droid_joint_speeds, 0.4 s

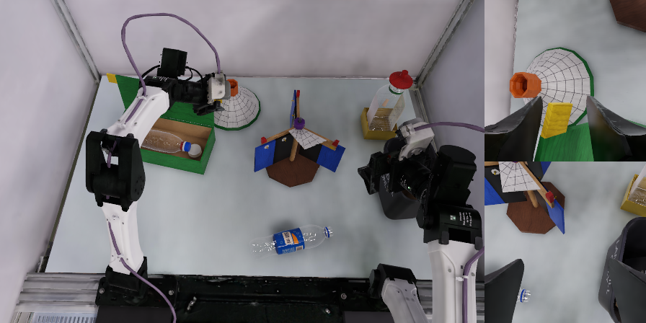R joints -9 42 52 -39 -28 -14, 243 -272 270, 84 33 -42, 37 -93 0, 90. L joints -11 118 101 -32 48 72, 499 105 184, 30 -81 -50, -89 -5 -46, 42. Camera -180 27 983, 51 2 -86, 2 -100 -1

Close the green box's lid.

[0.00, 0.00, 0.00, 0.00, 0.00, 0.00, 0.00, -0.22, -0.83, -1.49, 1.26, -0.76, -0.01, 0.65]
